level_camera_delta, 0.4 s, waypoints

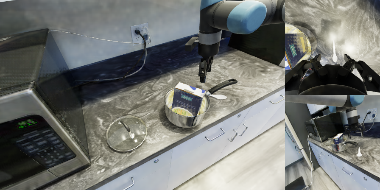R 256 373 519, 12 99 -5, 54 -2 84, 85. Camera 492, -5 67 74, 100 8 0

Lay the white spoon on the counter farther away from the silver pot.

R514533525482490476501
